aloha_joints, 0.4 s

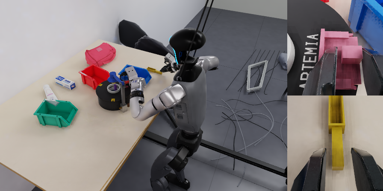R joints 12 -71 -2 3 68 7 9, 285 -337 36, 87 4 -50, 5 -100 1, 22. L joints -55 16 -35 -9 -69 52 50, 350 -41 93, 77 -40 -50, -45 -89 2, 21. Camera -285 827 881, 40 -66 -64, -85 -52 0
[-0.951, 0.287, -0.608, -0.161, -1.200, 0.913, 0.872, 0.26, 0.209, -1.231, -0.031, 0.045, 1.193, 0.126, 0.155, 0.27]

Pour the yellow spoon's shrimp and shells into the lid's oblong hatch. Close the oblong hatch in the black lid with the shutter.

[-0.954, 0.280, -0.604, -0.159, -1.208, 0.919, 0.899, 0.26, 0.211, -1.234, -0.033, 0.045, 1.198, 0.129, 0.154, 0.28]
